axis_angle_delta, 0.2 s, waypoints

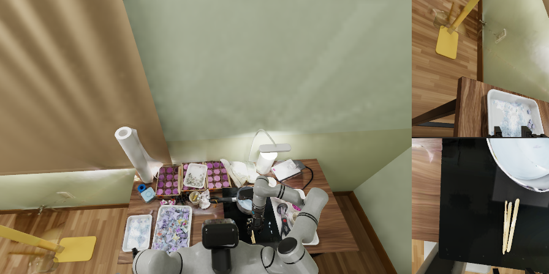R 155 -194 170, -38 1 -93, 13 -99 -7, 40. L 103 434 99, 53 44 -72, 80 1 60, 32. Camera -88 34 1276, 63 0 -78, -4 -100 -3

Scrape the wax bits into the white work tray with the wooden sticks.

done
